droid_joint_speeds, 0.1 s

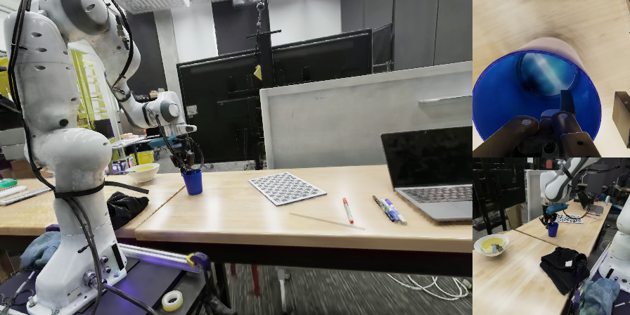R joints -9 -1 10 -143 -9 141 24, 463 -5 84, -2 -10 -100, 27 96 -10, 32. Camera -380 -594 367, 90 37 -23, 35 -93 -12

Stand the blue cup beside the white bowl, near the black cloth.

[0.00, 0.00, 0.00, 0.01, 0.01, -0.02, 0.00, 0.67]
